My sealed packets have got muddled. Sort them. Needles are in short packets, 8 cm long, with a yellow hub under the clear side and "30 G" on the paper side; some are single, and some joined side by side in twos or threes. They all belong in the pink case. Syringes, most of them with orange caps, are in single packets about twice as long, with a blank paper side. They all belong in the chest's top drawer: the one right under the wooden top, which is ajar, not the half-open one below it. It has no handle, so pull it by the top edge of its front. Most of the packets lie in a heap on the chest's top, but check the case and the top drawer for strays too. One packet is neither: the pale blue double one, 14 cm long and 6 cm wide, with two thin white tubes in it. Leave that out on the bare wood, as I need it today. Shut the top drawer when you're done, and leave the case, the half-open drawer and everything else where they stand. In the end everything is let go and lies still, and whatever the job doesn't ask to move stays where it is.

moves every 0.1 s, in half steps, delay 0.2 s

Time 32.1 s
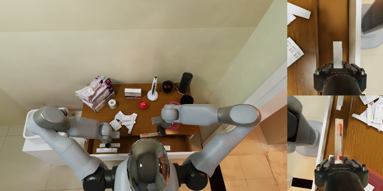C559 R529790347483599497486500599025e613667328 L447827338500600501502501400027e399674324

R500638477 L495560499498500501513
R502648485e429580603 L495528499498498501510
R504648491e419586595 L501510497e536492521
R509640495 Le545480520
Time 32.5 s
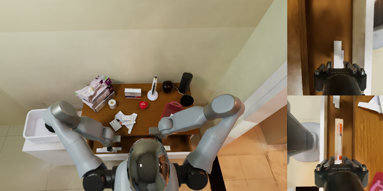C559 R527813341484599499496500600025e600672341 L447843338500600501502501400038e405685337

R505630497
R503596498499502498514
R503566498499502498513 Le525490511
R501532502500500500510 Le529488513
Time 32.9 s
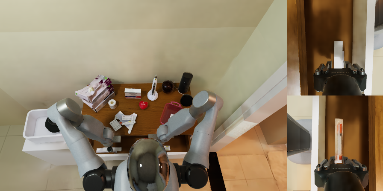C559 R528839340485599499496501600026e588689356 L447844338500600500502500400040e411684340

R501512502
R500502504
R499502503
hold
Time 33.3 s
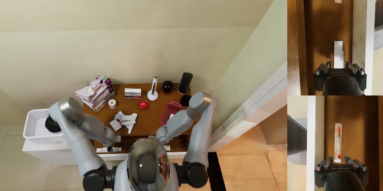C559 R528845340485599498496501600037e586695358 L447844338500600500502500400040e413683341

hold
hold
hold
hold
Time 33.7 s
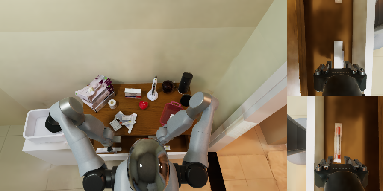C559 R528845340485599498497501600037e586695358 L447844338500600500502500400040e413682340

hold
R503474501 L500472500
R505448501 L500446500
R544452504501500495514 L502402499
R581470503500502488514 L501372495e505378406
R608486501500504484510e516450472 L503358498e511372382
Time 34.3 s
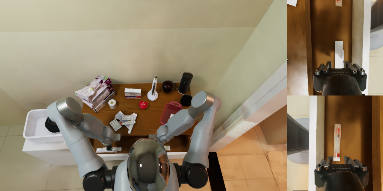C559 R530840341486599499496501600039e588690356 L447835338500600500502500400040e413674335

R611494503502502485500e509454476 L501358497
R593498500501502486500 L514370527503502501511
R569498499498502489500 L528384555503502501511
R535498500 L544418597503502501508
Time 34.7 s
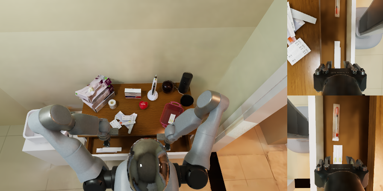C559 R550837342496600500497500600051e591681351 L448807339500600499503499400041e416651314

R512498500e486488499 L554448626
Re480490502 L560468636
L562472640
L560474632
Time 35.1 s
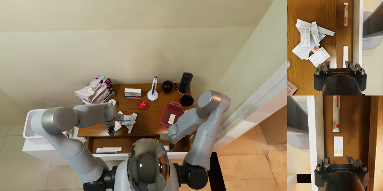C559 R556837341499600499498501600051e591679350 L457792356500600499501499400051e424645311

L555476623
L540482590e516530546
L528486563502502499500e501526532
L515494529
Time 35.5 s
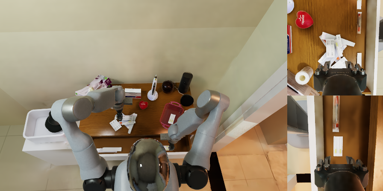C559 R556837342499600499498501600051e590678350 L468788380499600500501500400051e434649323

L507498512
hold
hold
hold
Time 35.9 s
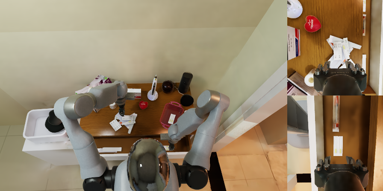C559 R556837342499600499498501600051e590678350 L470786386500600501501501400051e434652327

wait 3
L505524497500498500500
L510546497500496500500
L510570489
L509580492500496500500
L504566491
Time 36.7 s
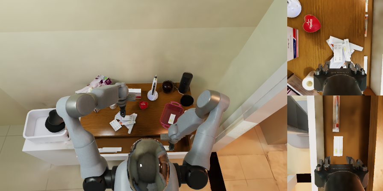C559 R556837342499600499498501600051e590678350 L472793386500600501502501400051e435655330

L500544493e491530524
L499522498500500500494e492518514
L500512500500500500494
L499504503500500500488
